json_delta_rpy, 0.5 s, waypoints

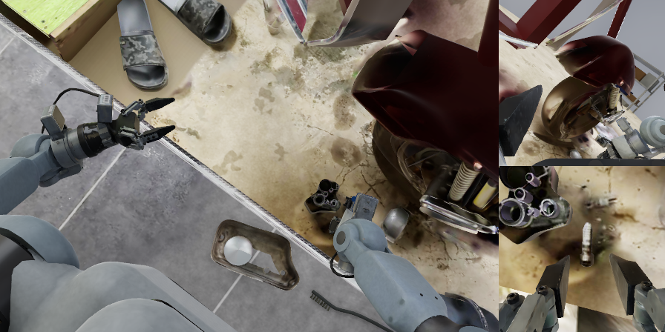R 389 -101 94, 20 6 -98, 31 -95 0, 37. L 317 319 421, 79 -60 14, -53 -53 66, 101. Camera 150 13 1499, 15 11 -98, 59 -80 0

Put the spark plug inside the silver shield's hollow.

{"right": {"position": {"x": 8.1, "y": 3.2, "z": -60.4}, "rotation": {"roll": -1.2, "pitch": 3.3, "yaw": -5.3}}, "left": {"position": {"x": 0.0, "y": -0.1, "z": 0.0}, "rotation": {"roll": -0.1, "pitch": 0.0, "yaw": 0.0}}}
